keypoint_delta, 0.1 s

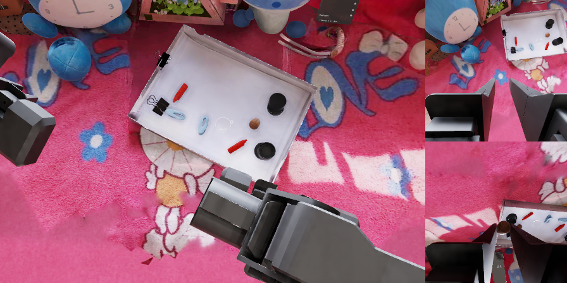R 102 581 59, 13 93 36, -93 -1 36, 17. L -238 455 174, 25 90 35, 81 1 -59, 21. Camera 698, 0 97 24, 100 0 0

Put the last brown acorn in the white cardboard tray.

R501491501495501499504500498 L500500500504500498496500503
